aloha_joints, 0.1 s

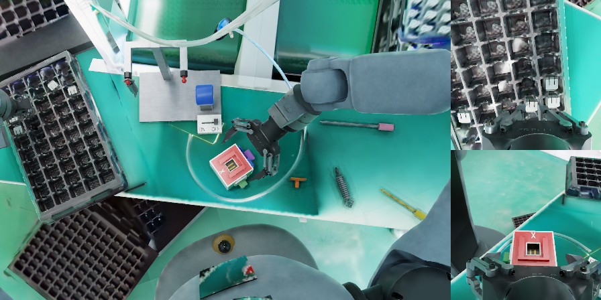R joints -147 -36 73 103 43 11 -35, 304 -93 71, -19 66 -73, 96 27 -1, 103. L joints 133 66 -42 -71 29 -26 1, 591 332 35, 22 -1 -98, 6 100 1, 20. Camera 154 -17 1129, 17 -6 -98, -33 -94 0
[2.329, 1.152, -0.739, -1.232, 0.503, -0.447, 0.022, 0.19, -2.560, -0.630, 1.272, 1.795, 0.753, 0.183, -0.602, 0.99]

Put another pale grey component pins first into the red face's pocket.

[2.342, 1.159, -0.741, -1.216, 0.499, -0.457, 0.021, 0.07, -2.506, -0.576, 1.266, 1.810, 0.761, 0.191, -0.665, 1.00]
